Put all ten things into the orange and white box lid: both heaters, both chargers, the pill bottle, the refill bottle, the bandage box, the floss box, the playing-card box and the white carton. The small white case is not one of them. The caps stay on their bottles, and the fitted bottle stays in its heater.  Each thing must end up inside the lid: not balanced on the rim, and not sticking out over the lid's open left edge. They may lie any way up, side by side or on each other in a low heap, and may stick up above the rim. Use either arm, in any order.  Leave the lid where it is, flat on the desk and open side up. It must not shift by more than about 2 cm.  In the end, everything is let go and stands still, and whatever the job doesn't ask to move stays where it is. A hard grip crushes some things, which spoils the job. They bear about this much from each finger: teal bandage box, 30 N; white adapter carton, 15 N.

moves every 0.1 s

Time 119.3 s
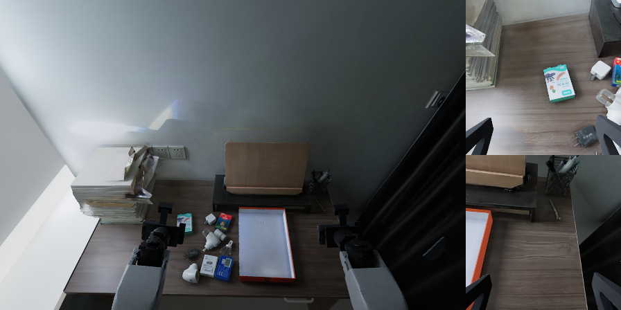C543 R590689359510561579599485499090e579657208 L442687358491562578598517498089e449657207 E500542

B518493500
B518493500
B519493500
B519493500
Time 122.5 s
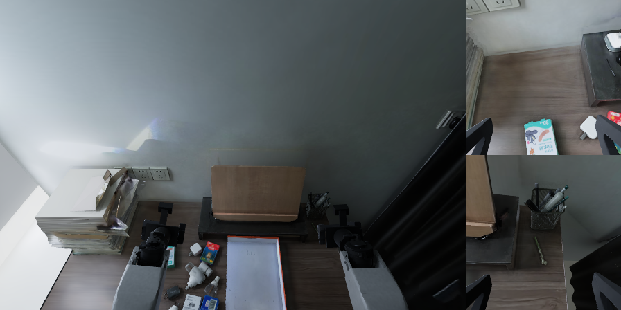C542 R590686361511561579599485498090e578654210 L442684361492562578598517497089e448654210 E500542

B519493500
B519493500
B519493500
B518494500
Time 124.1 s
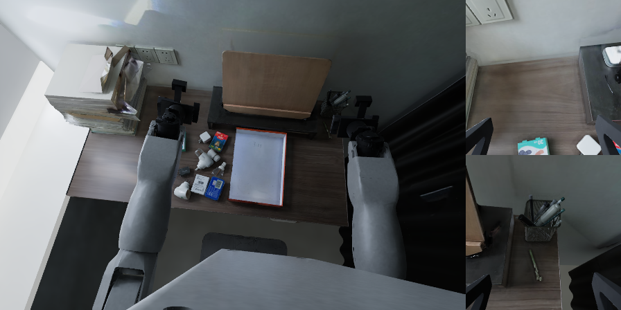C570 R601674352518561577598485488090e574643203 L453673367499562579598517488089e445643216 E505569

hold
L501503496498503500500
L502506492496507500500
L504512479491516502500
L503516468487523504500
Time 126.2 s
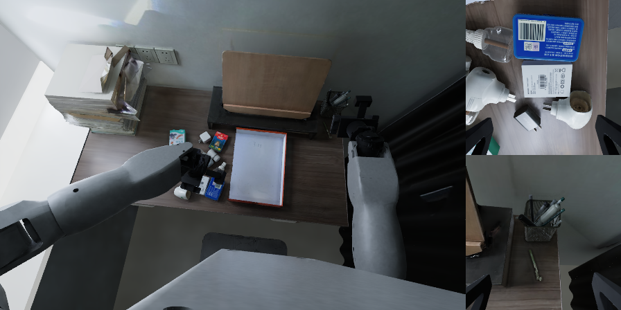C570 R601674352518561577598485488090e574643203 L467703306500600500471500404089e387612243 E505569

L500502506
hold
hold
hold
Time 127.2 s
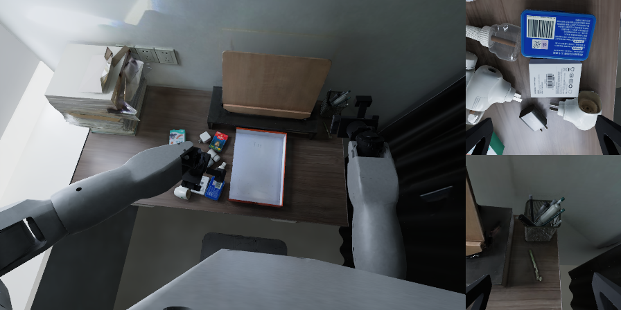C570 R601674352518561577598485488090e574643203 L467705308500600502471502404089e388613243 E505569

L503529494499499499500
L501535489
L497535487
L497530487
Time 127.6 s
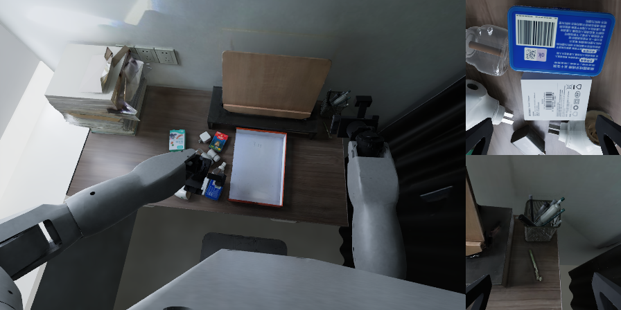C570 R601674352518561577598485488090e574643203 L467716307501600502472502404089e392617241 E505569

L498523492
L499519495
L499516497
L499514497
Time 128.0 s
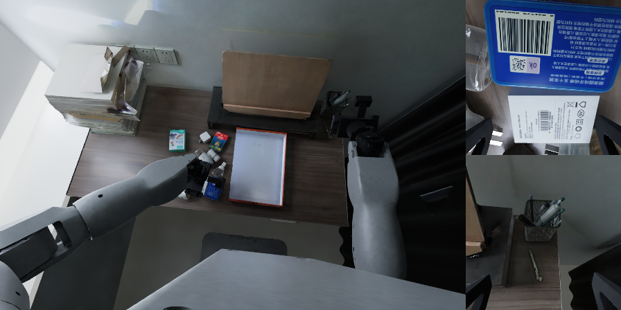C570 R601674352518561577598485488090e574643203 L466724306501600501472502404089e395619240 E505569

L499512497
L499510497
L499506497499499500495
L499503498499499500495
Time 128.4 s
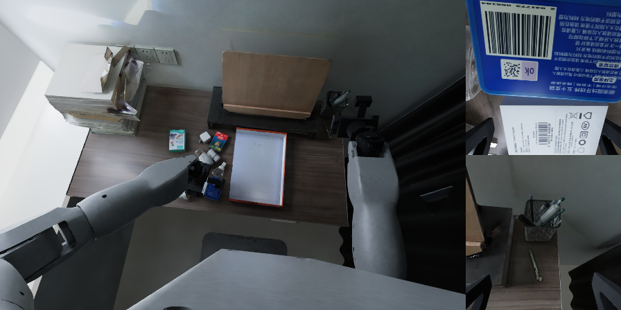C570 R601674352518561577598485488090e574643203 L465728306501600501472501404086e397621240 E505569

L500501498500499500495
L500500498500500500495
L500500497499500500495
L499500498499500500495
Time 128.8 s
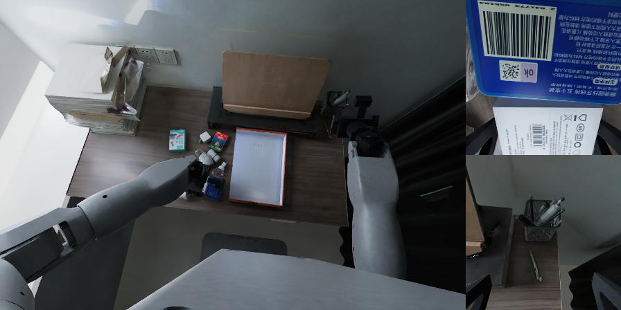C570 R601674352518561577598485488090e574643203 L465729306501600501472501404079e397621240 E505569

L500500498500500500495
L500499498500500500495
hold
hold
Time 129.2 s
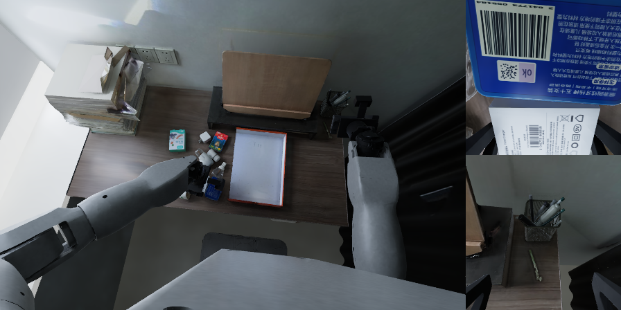C570 R601674352518561577598485488090e574643203 L465729305501600501472501404074e397621240 E505569

hold
L499499499500500501495
L500499499500500501495
L500499499499499500495
L500499499499500500508
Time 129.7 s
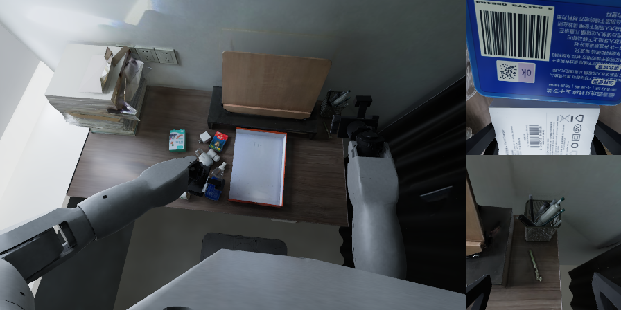C570 R601674352518561577598485488090e574643203 L465729305500600501473501404072e397621240 E505569

hold
hold
hold
L498493502
L495486503
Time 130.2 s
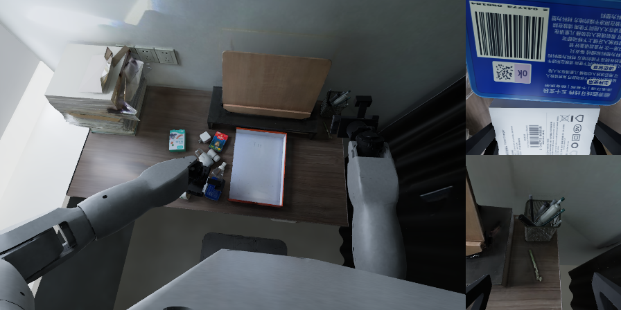C570 R601674352518561577598485488090e574643203 L465728304500600500472500404072e396620240 E505569

L496474504
L497465506501501500500
L513460515502509500500
L527456527502516500500
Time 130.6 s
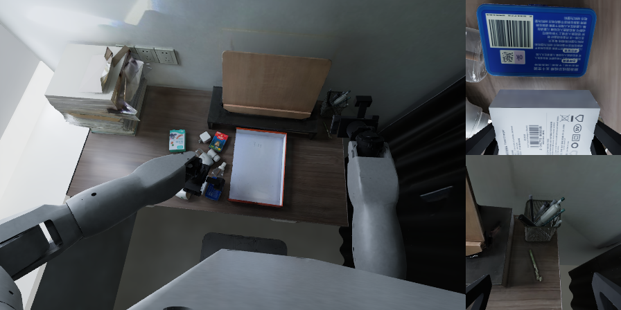C570 R601674352518561577598485488090e574643203 L466717304499600497465497406072e393617243 E505569

L546469539503524499500
L541484532503518498500
L549494532502520498500
L532497519500514499500
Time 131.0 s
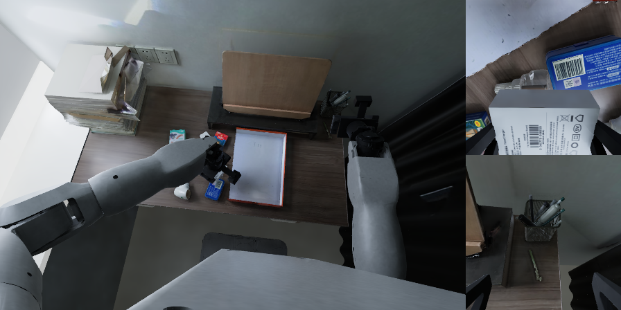C570 R601674352518561577598485488090e574643203 L483712314500600499440499420072e402618255 E505569

L538498529501520500500
L554493542502529499500
L563493552503532499500
L552489538502520497500
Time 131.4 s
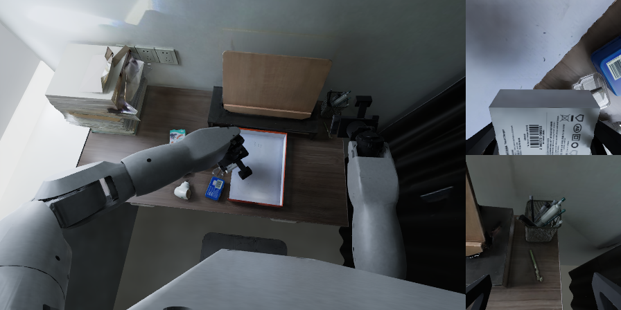C570 R601674352518561577598485488090e574643203 L500713325499600499415498447072e417620268 E505569

L550490533502520498500
L527496522501515500500
L531503525501517501500
L531499520500515499500
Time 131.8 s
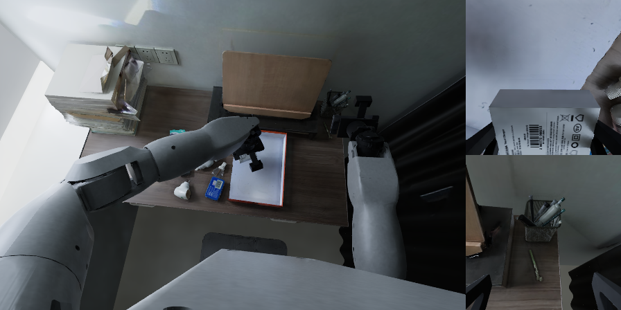C570 R601674352518561577598485488090e574643203 L512713333499600499405498469072e430619277 E505569

L540500528501518499500
L538497522501515498500
L539503527502516499500
L531506519501514499500
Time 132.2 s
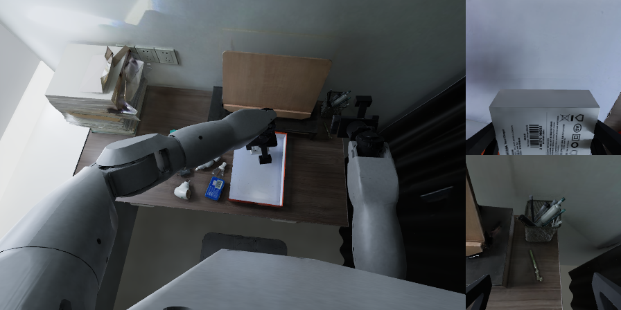C570 R601674352518561577598485488090e574643203 L526715341500600500400500491072e445618284 E505569

L535516526501519500500
L535518523500517499500
L529520523501514500500e560491509
L522515514500508499500e544494504
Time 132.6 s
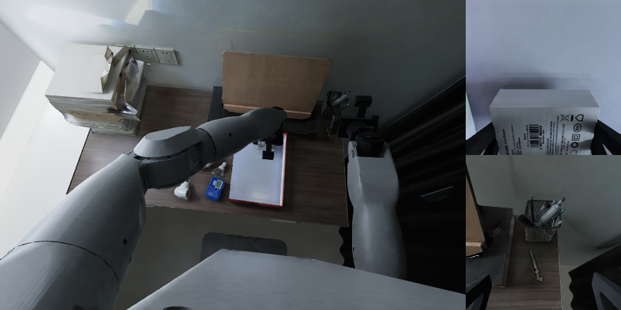C570 R601674352518561577598485488090e574643203 L535724348500600500401500511072e462616287 E505569

L509511506
L500507503
L493505505
L494501504
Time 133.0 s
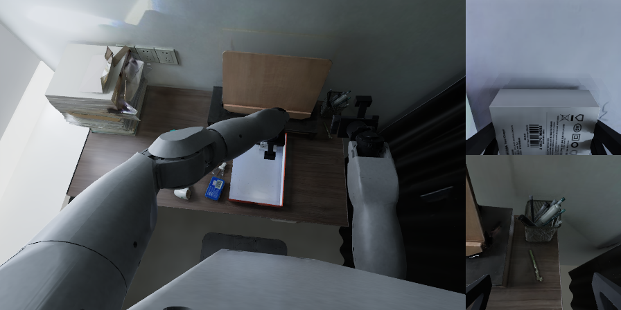C570 R601674352518561577598485488090e574643203 L536727349500600500401500512072e469616287 E505569

L499499502
L500498502
L501498501
L500498501
L500498502
L501498501
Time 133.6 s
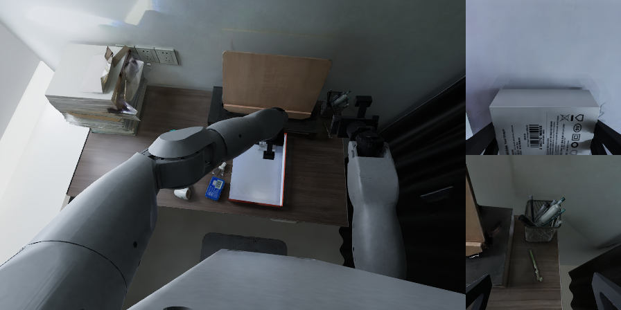C570 R601674352518561577598485488090e574643203 L536728349500600500401500512072e469616287 E505569

L501498501
L500498501
L500498501
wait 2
L500499500500499500515
L500498500501499500515
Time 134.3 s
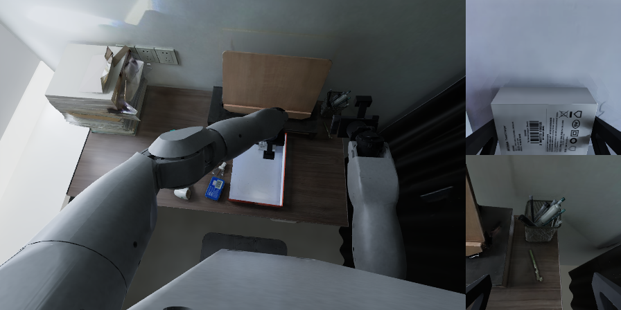C570 R601674352518561577598485488090e574643203 L536727349500600500401500512081e469615287 E505569

L499498500501500500509
L499498500
L495493502
L493488503
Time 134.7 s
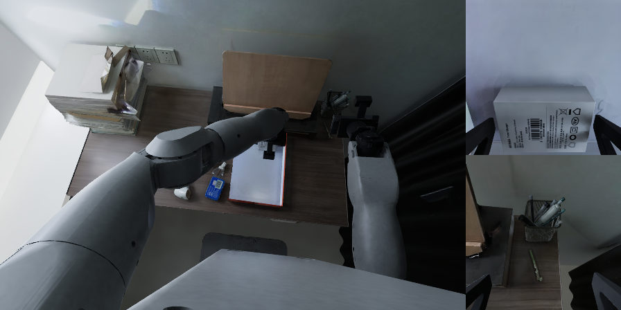C570 R601674352518561577598485488090e574643203 L536726349500600500401500513086e466615287 E505569

L490478498
L486470493500500500500
L473480477500503499495e442494503
L458494464500504500495e435496496
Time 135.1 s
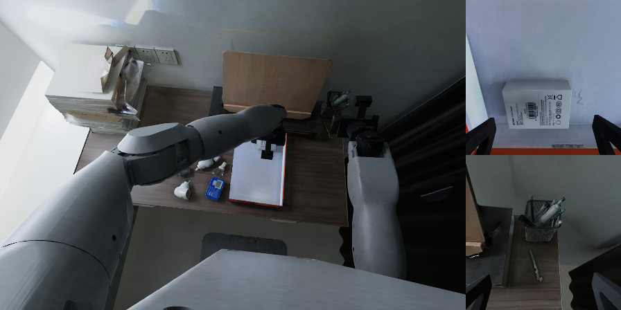C570 R601674352518561577598485488090e574643203 L533717346502600501401502515084e454614289 E505569

L444501454500505501500
L436503448499505501500e423497480
L430504442499506501500e421495474
L427503439500507501500e420492469
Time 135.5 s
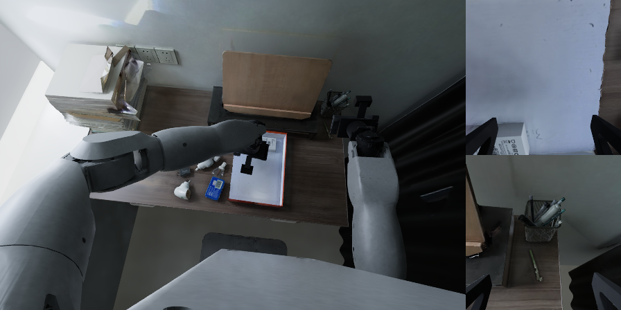C570 R601674352518561577598485488090e574643203 L513717330501600501403501522081e428613284 E505569

L427501436500507501500e421489465
L424500432499507501500e421486460
L425501432499507501500e425484458
L426501433499507501500e430482456
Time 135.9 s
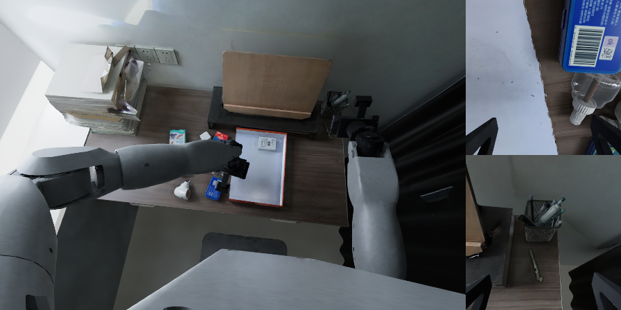C570 R601674352518561577598485488090e574643203 L496717315501600501404500529081e409611275 E505569

L441501447499505500500e445485463
L456500460499503500500e461488471
L476504479
L495508492
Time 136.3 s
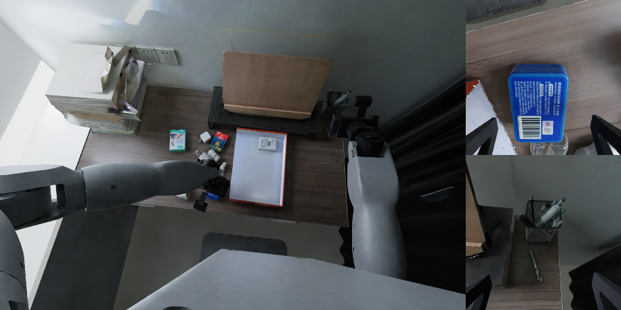C570 R601674352518561577598485488090e574643203 L478719299500600499406500535081e394607265 E505569

L506505500
L505503501
L502501500
Le501503496
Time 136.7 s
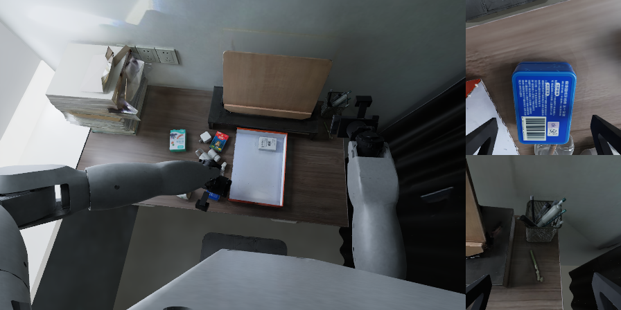C570 R601674352518561577598485488090e574643203 L480720300501600500406501535081e395608265 E505569

hold
L501500498
L500500497
L500500498
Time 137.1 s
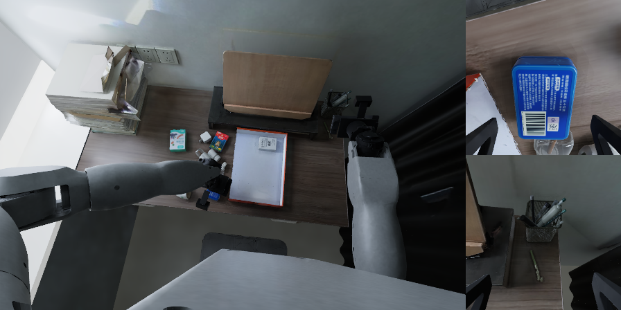C570 R601674352518561577598485488090e574643203 L480720300501600500406501534081e395608264 E505569

hold
hold
hold
hold
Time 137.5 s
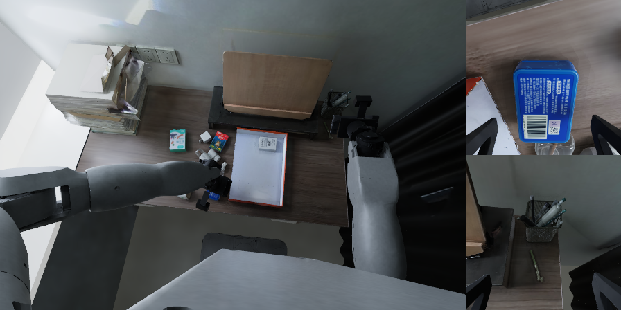C570 R601674352518561577598485488090e574643203 L480720300501600500406501534081e395609264 E505569

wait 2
L502501499
L504503497
L504509497
L503514499
L501516501
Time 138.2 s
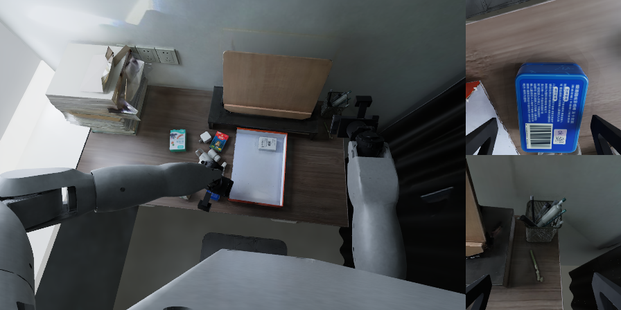C570 R601674352518561577598485488090e574643203 L481724300501600500406501534081e397610264 E505569

L500517500
L498512501
L497508502
L498503502e501503495
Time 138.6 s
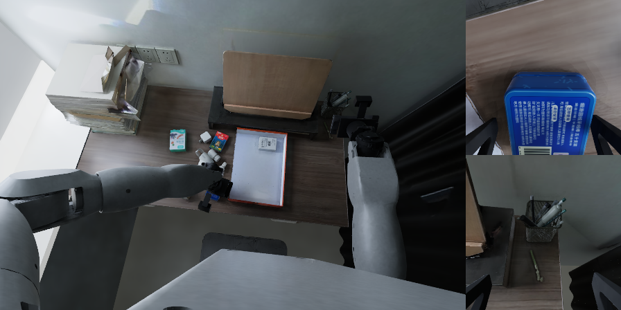C570 R601674352518561577598485488090e574643203 L480729300501600500406501534081e399612264 E505569

Le501502495
L500501497499501500460
L501500499500501500460
L500499501500500500460
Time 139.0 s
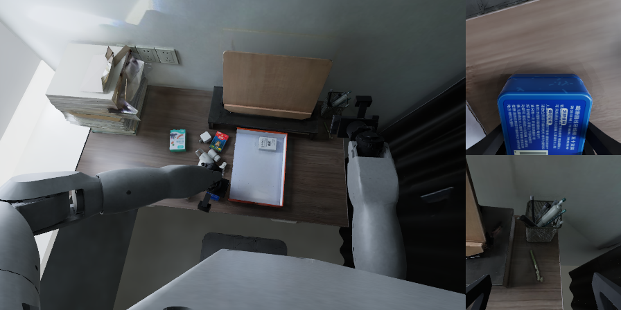C570 R601674352518561577598485488090e574643203 L480729300501600500406501535056e399613263 E505569

L500498501500500500460
L500499501500500500460
L500499501500500500460
hold
L498492502
L495486503
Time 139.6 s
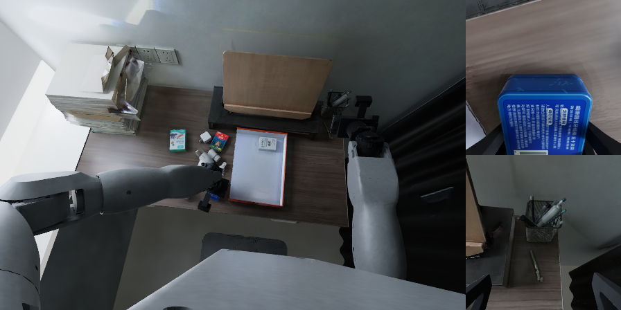C570 R601674352518561577598485488090e574643203 L480729299501600500406501535056e399612263 E505569

L495474504
L496465505
L508467518501498500490
L518473529501496500490
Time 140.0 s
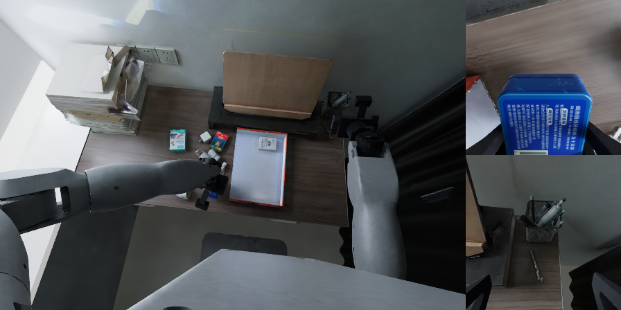C570 R601674352518561577598485488090e574643203 L480719302499600499406500533056e397609264 E505569

L531484542501495499490
L540491549501494498490
L541496553501494499490
L540496554501494499490
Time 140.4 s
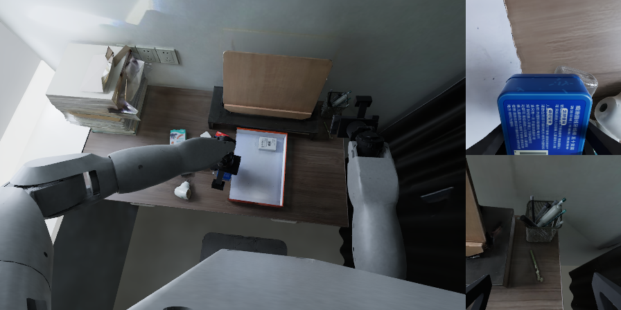C570 R601674352518561577598485488090e574643203 L491717317500600499403500526056e407613271 E505569

L540496554501494500490
L540495554501493500490
L541502550501494499490e554500529
L540509546500494499490e559499527
